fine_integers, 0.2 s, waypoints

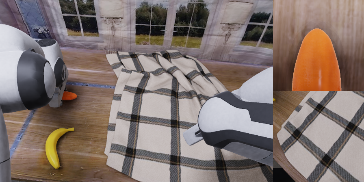R 389 -133 252, 17 32 -93, 60 -78 -16, 64. L 664 399 21, 0 0 -100, -100 -10 0, 64. Camera 20 38 794, 68 4 -73, 9 -100 3
38948,-13330,25176,-27139,-8839,-3916,6436,66408,39927,2149,23239,-21124,-51,6402

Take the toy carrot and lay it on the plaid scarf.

38941,-13324,25187,-27137,-8837,-3941,6578,66440,39939,2170,23275,-21117,-42,6355
